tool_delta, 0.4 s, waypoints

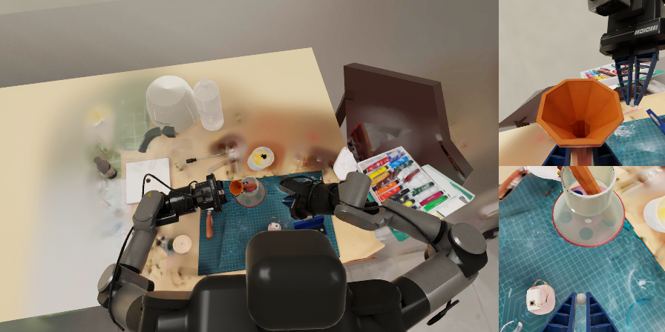R 111 1062 330, -54 81 23, 39 0 92, 8. L -32 1030 368, 97 -11 22, 24 27 -93, 16. Camera 1217, -1 92 39, 100 1 0

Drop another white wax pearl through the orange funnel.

R602499486500539500492 L500500500500500500484
